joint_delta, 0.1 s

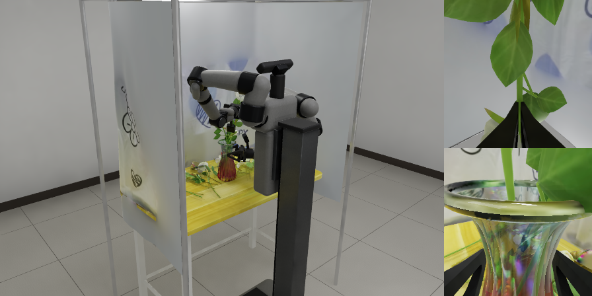R joints -2 53 -37 -91 43 -42 -38, 430 -127 156, 53 84 7, 85 -53 0, 63. L joints -96 18 -117 -102 -105 51 -26, 396 -162 412, 54 -84 4, 83 54 11, 2. Camera -1062 1170 907, 72 -60 -34, -64 -77 0

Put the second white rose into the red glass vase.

R500500500500500500500486 L557475473548452532473498
